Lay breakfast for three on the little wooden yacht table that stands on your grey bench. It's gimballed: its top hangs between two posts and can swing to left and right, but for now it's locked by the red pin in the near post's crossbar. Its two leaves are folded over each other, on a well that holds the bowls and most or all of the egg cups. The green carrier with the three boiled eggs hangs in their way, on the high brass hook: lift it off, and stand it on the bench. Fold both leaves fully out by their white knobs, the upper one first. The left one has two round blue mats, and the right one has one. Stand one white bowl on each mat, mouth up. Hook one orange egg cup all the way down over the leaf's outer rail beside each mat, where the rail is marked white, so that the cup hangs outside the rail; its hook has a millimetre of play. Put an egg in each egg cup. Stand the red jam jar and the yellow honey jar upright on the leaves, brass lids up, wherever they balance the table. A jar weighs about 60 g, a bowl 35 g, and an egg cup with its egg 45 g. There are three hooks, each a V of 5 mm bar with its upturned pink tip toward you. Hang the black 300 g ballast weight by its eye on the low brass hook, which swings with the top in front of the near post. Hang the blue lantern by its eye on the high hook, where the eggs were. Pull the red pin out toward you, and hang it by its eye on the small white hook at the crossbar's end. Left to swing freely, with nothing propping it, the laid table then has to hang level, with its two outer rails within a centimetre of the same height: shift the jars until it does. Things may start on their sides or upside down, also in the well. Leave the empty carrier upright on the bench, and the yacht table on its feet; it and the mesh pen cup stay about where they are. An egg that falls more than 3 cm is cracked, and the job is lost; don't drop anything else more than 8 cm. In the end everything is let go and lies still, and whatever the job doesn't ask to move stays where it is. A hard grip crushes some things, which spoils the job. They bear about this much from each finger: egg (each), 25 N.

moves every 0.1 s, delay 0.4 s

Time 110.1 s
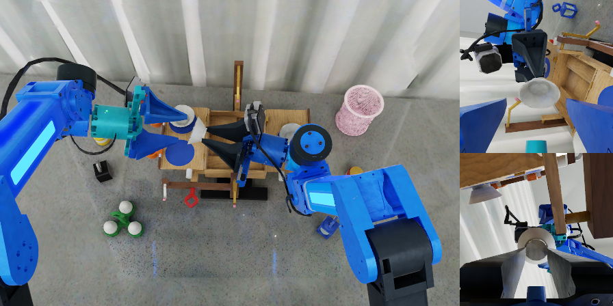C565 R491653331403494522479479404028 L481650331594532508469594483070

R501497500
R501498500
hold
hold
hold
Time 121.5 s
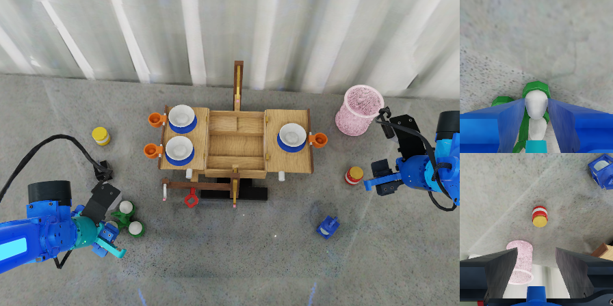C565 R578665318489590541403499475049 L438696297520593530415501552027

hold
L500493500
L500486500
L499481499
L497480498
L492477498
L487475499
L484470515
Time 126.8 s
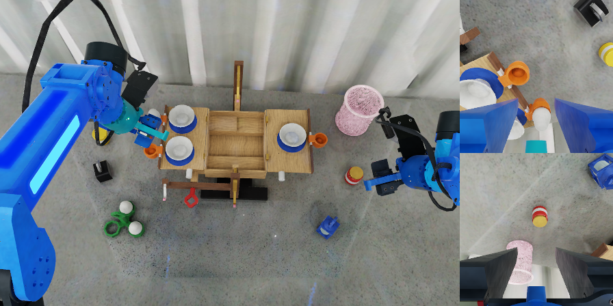C565 R578665318489590541403499475049 L456669337513597522409502541042

L485539463491483504500
L488530473494487503500
L491521481496490503500
L495510491498495502500
L497504496
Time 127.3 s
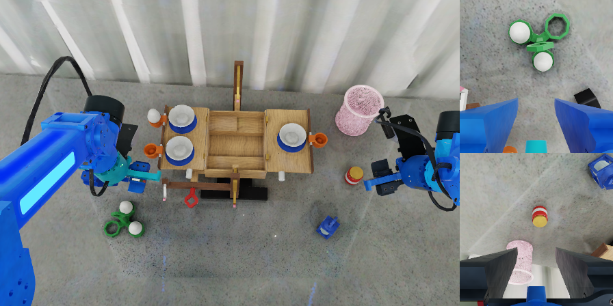C565 R578665318489590541403499475049 L449682316504600506401503516042

L498501499
L498500499
L498500499
L498499499
hold
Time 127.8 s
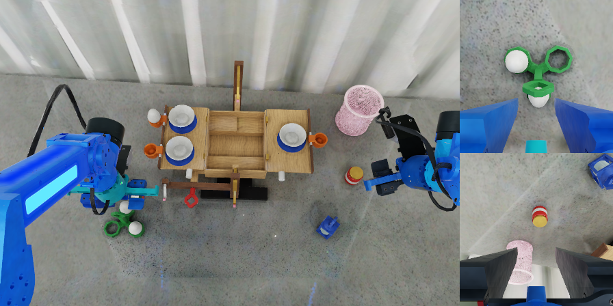C565 R578665318489590541403499475049 L446691308501600500400501503042

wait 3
L500506500499499501500
L500512500497498502500
L500514500498498502500
L501512501
L501507502
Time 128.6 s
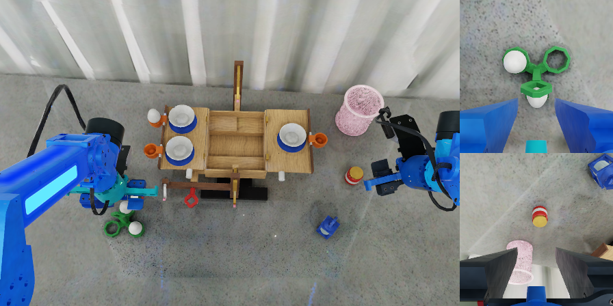C565 R578665318489590541403499475049 L446691308500600499400500503042

L501504500
L501502500499500500495
L501501500499500500495
L501501500500500500493
L501500500500500500493
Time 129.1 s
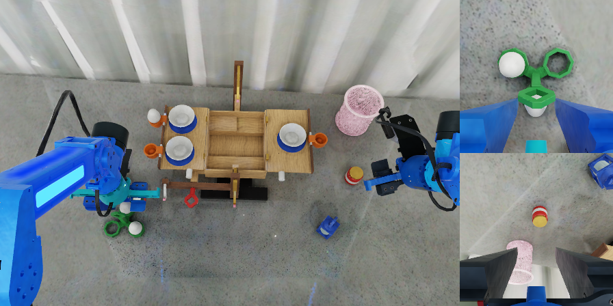C565 R578665318489590541403499475049 L445696308498600498400498500042

L501500501500500500493
L501500500500500500493
L500500500500500500493
L500500500500500500493
L500500500500500500493
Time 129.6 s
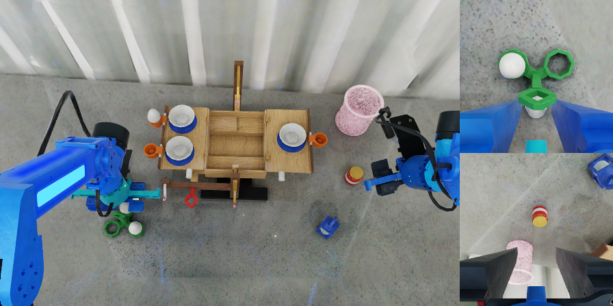C565 R578665318489590541403499475049 L445696308498600497400498500032

L500500500500500500495
L500500500500500500495
L500500500500500500506
hold
hold
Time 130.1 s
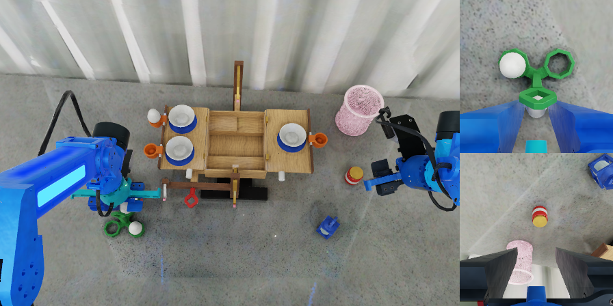C565 R578665318489590541403499475049 L446696308498600497400498500027

hold
L500494500
L500487500
L502478503
L503473506
L507464511
L510455515500500499500
L513450518
